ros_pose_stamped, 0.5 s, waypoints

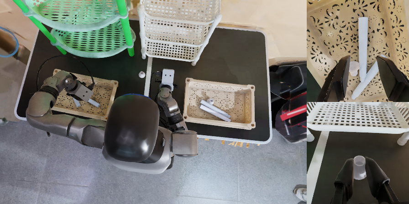R 337 -79 61, 90 -1 -44, 0 -100 2, 16. L 183 292 73, -9 -17 -98, -89 45 1, 39. Camera -27 -35 920, 24 1 -97, 10 -99 2
right_pose: {position: {x: 0.3373, y: -0.0790, z: 0.0608}, orientation: {x: 0.849, y: 0.006, z: 0.529, w: 0.011}}
right_gripper: {position: 0.0165}
left_pose: {position: {x: 0.1826, y: 0.2924, z: 0.0726}, orientation: {x: 0.523, y: -0.847, z: 0.048, w: 0.083}}
left_gripper: {position: 0.0392}

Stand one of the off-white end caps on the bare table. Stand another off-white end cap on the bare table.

right_pose: {position: {x: 0.3420, y: -0.0745, z: 0.0515}, orientation: {x: 0.860, y: 0.004, z: 0.510, w: 0.005}}
right_gripper: {position: 0.0000}
left_pose: {position: {x: 0.1821, y: 0.2961, z: 0.0726}, orientation: {x: 0.526, y: -0.846, z: 0.042, w: 0.081}}
left_gripper: {position: 0.0403}
